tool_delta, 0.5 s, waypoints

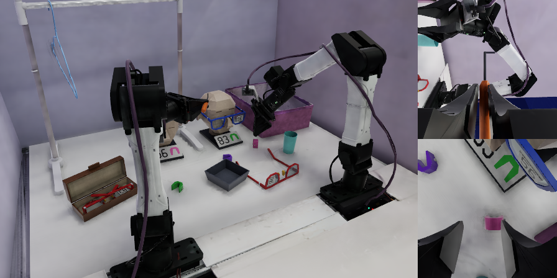R 176 530 1020, -71 71 1, 13 12 98, 44. L -18 363 872, 68 -4 73, -4 -100 -2, 12. Camera 610, 0 49 87, 100 -1 0

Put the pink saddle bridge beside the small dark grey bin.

R484511495493499493501 L501501499499500500488
